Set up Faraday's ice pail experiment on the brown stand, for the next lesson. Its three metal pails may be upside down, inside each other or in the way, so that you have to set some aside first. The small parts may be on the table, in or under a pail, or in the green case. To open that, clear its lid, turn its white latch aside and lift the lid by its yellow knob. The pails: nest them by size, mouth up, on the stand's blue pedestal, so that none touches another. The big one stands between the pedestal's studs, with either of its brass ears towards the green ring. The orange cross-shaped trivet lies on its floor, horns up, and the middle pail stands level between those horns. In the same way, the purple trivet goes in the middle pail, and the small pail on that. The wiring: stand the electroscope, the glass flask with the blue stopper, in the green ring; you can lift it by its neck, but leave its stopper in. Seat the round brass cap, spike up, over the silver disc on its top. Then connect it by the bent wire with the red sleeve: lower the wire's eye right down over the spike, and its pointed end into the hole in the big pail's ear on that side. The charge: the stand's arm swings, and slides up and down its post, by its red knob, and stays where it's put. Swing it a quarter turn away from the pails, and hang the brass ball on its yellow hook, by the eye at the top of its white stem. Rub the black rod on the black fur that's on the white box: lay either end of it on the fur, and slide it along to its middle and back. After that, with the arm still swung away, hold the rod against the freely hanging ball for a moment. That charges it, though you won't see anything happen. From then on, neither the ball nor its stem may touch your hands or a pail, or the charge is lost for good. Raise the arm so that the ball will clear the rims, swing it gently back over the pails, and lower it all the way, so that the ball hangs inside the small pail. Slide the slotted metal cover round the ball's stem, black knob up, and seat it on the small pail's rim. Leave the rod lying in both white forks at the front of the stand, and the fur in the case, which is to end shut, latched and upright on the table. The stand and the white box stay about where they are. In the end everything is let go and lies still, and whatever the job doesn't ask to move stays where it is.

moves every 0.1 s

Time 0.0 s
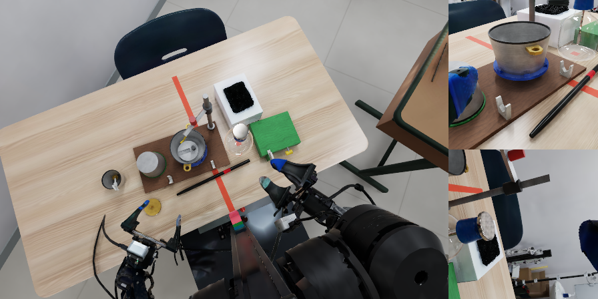C578 R525634264419510558511405531093e594595204 L460661243542492591591502458093e464623175

R492501507492500503491
R484502513484499505491
R478499517484498507487
R478499517484498507491
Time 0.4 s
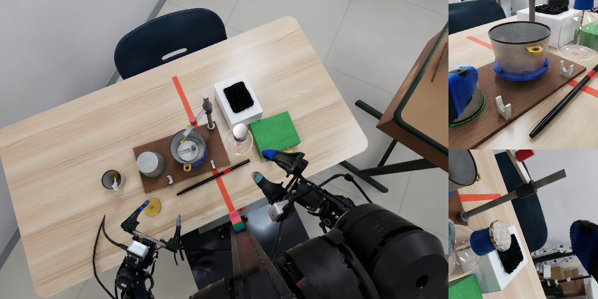C578 R520635269418517555517416551078e594600208 L460661243542492591591502458093e464623175

R478499517483498507487
R478499517483498507491
R479499517484498507487
R479499517484498506491
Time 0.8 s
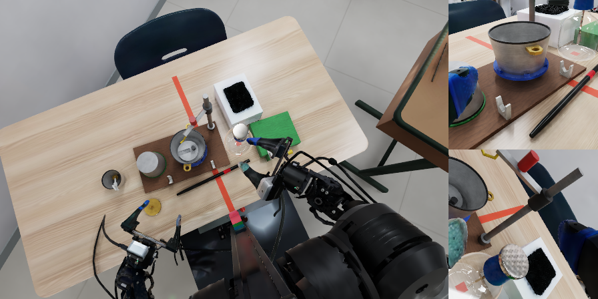C578 R511635276415522549524434571062e591610216 L460661243542492591591502458093e464623175

R480501517483499506487
R479501517483499507491
R479501517483499506487
R480501518483499506491
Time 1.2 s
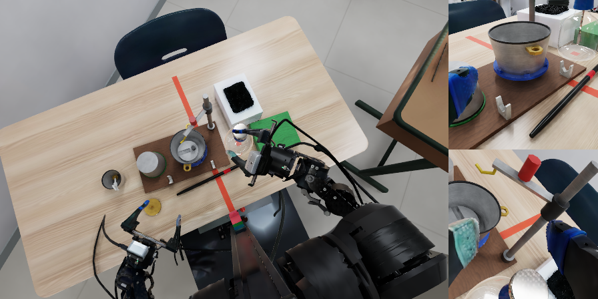C578 R504636282413525543528455585047e586618222 L460661243542492591591502458093e464623175

R480501518483499507492
R480502518483499506500
R480502516483498506500e487510529
R483501514486498505500e492505529
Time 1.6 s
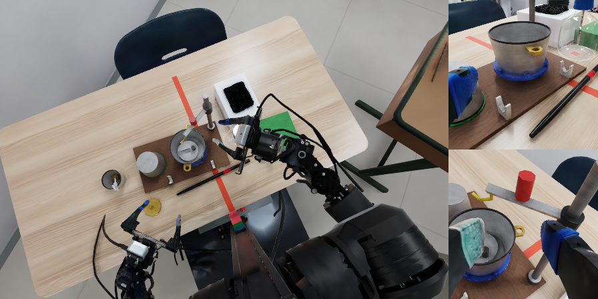C578 R495636289409526533530485594039e577625232 L460661243542492591591502458093e464623175

R489503512490499502500
R490502509494500501500
R489502506496499501500
R490501503496499502500e500498515
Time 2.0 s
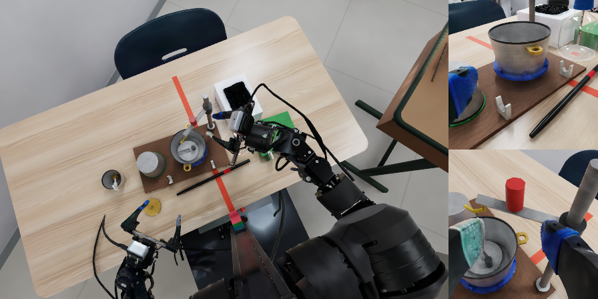C578 R491637293409527531531496595039e574626238 L460661243542492591591502458093e464623175

R492502503497499501500e503496515
R494503503498499500500
R493501504498499501500
R493501504498499501500
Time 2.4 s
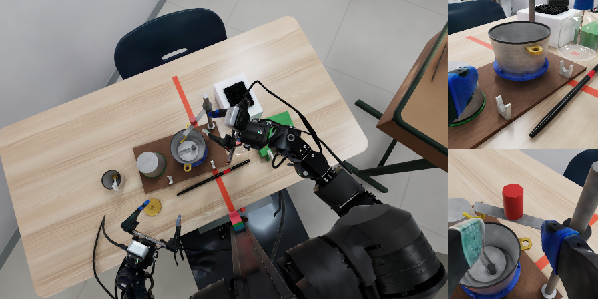C578 R489638294408526530530499595039e574626242 L460661243542492591591502458093e464623175

R494501503498500500500
R497501500e502498506
Re504497506
hold
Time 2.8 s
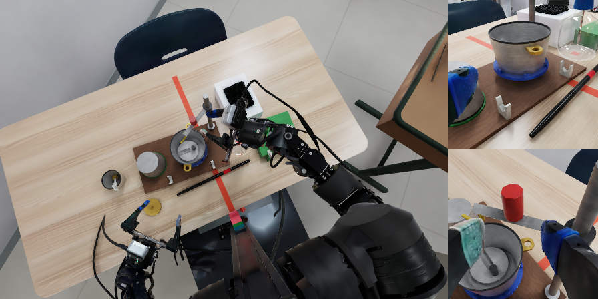C578 R488638295408528529531502595039e574626244 L460661243542492591591502458093e464623175

R499498500
hold
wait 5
R486503504
R472506508
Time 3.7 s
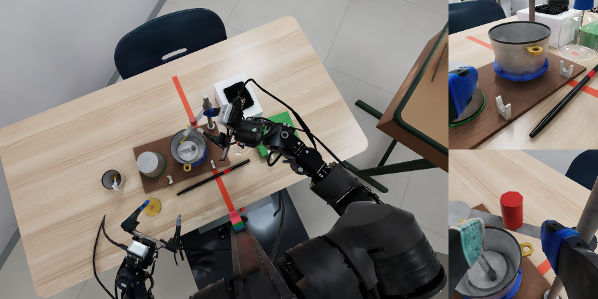C578 R484638296408527529530501595039e572626245 L460661243542492591591502458093e464623175

R477504505
R488503504
R492505504
R493503502
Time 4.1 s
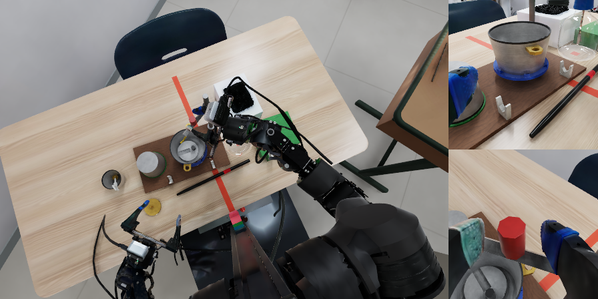C578 R478639297408527528530501595039e566628247 L460661243542492591591502458093e464623175

R497502500
R500501501500500500460
R500501500500500500460
R500501500500500500476
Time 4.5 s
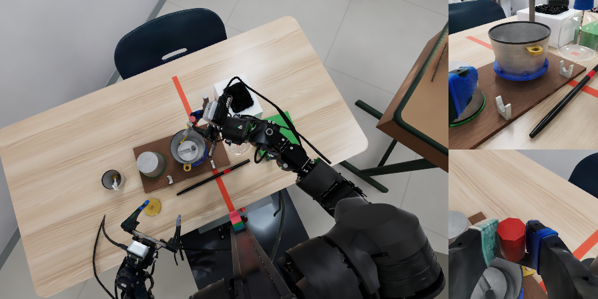C578 R478640297408527529530501595018e566628247 L460661243542492591591502458093e464623175

R500501500500500500483
R500501500500500500483
R500501500500500500483
R505493498
R510484495
R513477494
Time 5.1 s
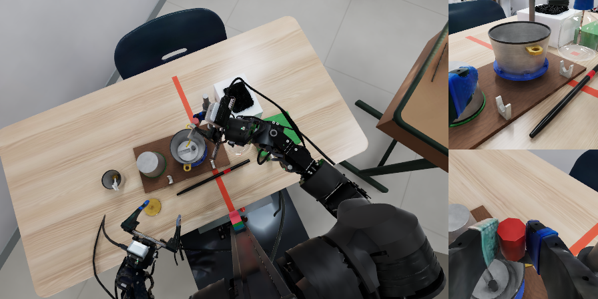C578 R481639296409530528530501595018e568627247 L460661243542492591591502458093e464623175

R513472495
R514472497501500503490
R515473498501500503490
R517475501501500503490
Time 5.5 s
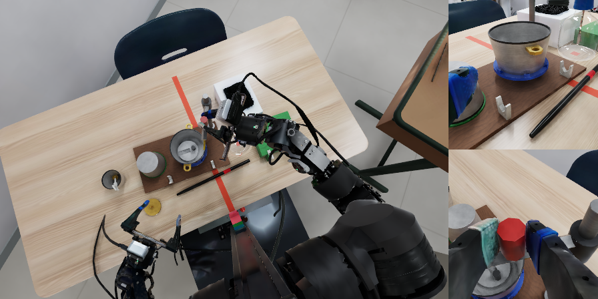C578 R487631294409530528529501596018e574625246 L460661243542492591591502458093e464623175

R519478503501500503490
R519483506501500503490
R516488508501500503490e516489504
R513490508501501503490e514489505
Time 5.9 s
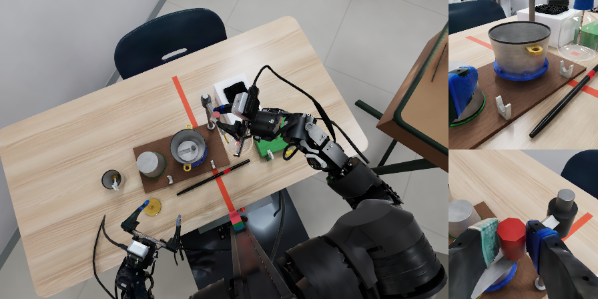C578 R494629296409530527529501596018e579622246 L460661243542492591591502458093e464623175

R507491505501501503490
R504491505501500503490
R504491506501500503490
R505491507500500503490
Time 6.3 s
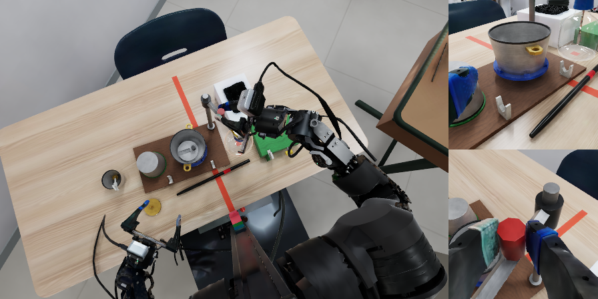C578 R497628298409531528530501595018e582620247 L460661243542492591591502458093e464623175

R505491508500500503490
R505492508501500504490e507492507
R505492507501501504490e508491507
R503492505
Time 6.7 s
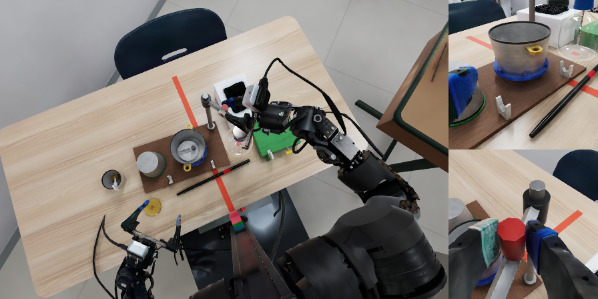C578 R499628300409529528530501595018e584618249 L460661243542492591591502458093e464623175

R501493503
R500493502
R500493502
R501493502
R501493502
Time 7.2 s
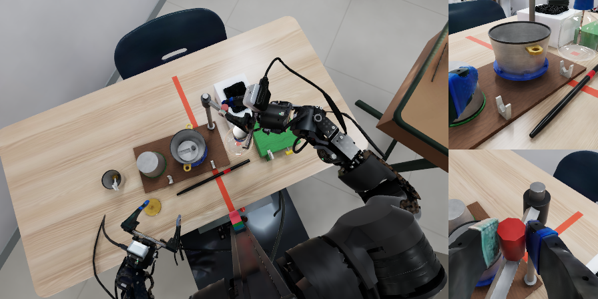C578 R499628300408529528529501596018e584617249 L460661243542492591591502458093e464623175

R501494502
R500495502
R500495502
R501495502
R501495502
R500495502
R500495502
R501495502
R501496502
R500498502
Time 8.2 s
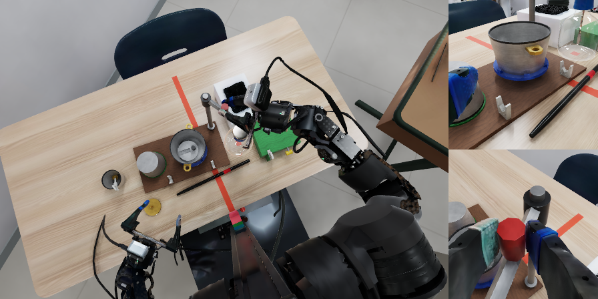C578 R499627300408528528529502596017e584617249 L460661243542492591591502458093e464623174

R500498502
R501498502
R500498502
R500499502
R500499502
R500499502
R500498502
R500498501
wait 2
R500499502500500500523 L503501508494502504491
R500499501500500500523 L506501517488504509491
R500502499500500499517 L506497520487504511486
R499511491498497497500 L506498519487504511490e492491492
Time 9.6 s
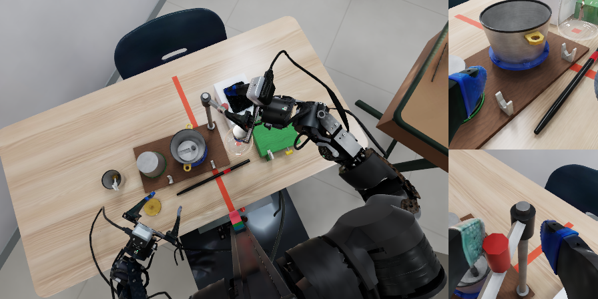C578 R499623303408524531532500595039e584617250 L462662250545514588588505454078e464622172

R499509493498497497500e504495502 L506498519487504510485e488492495
R499507495498498498500e505494504 L508499518486506510490
R500503498 L507497519487506510486
L506497521487505511490e480495507
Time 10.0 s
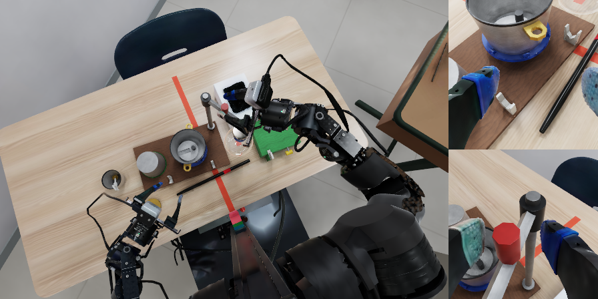C578 R499625301408527528530501595039e585616250 L464664256547536581585506448062e461620172

R514500494499501499500 L505496519489506510486
R528501488499503498500 L505496516491505509490
R532501486499503497500 L504497516492504507495
R527510483496505496488 L506496516492504506490e484500516
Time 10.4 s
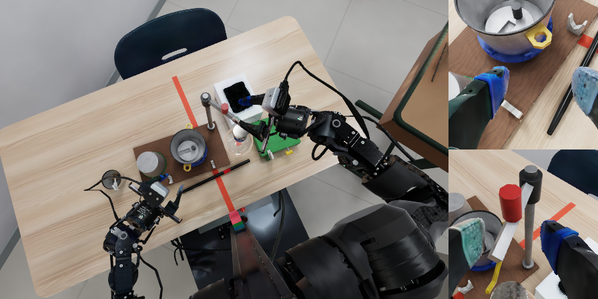C578 R509626298410530532534502594036e594609244 L467664263546556569581507441046e455620177

R523519481495509494488 L504497516492504508490
R519523479494509494494 L503496516492504508495
R519522480494509494500 L503496518492504507490
R520523482494510493500e510485481 L506495520492505507491e483500529
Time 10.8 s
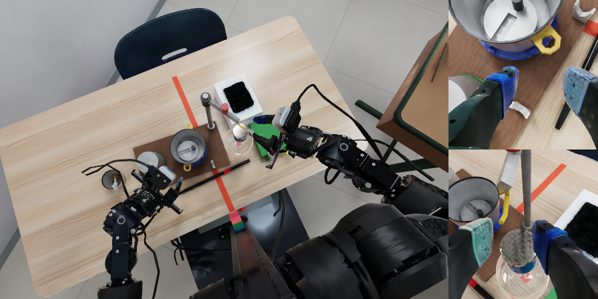C578 R518635291419541542548505588027e599603235 L468665268542571557577506436033e451621185

R516520484495508494500e507488485 L506494519494504506495e481496527
R515521485494509493500 L502495519491504509493
R517524486492512492500 L502497522488504511493
R516526485490513491500 L508494527489505510495
